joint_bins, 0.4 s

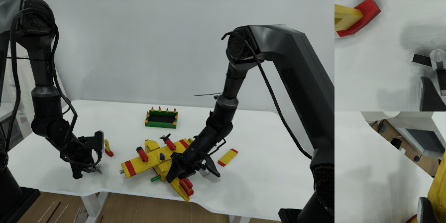R joints 25 140 -54 76 47 99, 180 -39 43, -40 58 -71, -41 58 71, 30. L joints -9 122 -16 5 -31 55, 209 252 32, 26 -11 -96, -91 -35 -21, 24. Camera -175 -57 511, 85 9 -52, 11 -99 0

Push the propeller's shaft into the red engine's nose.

128 128 128 128 128 128 0 129 127 126 130 131 126 0
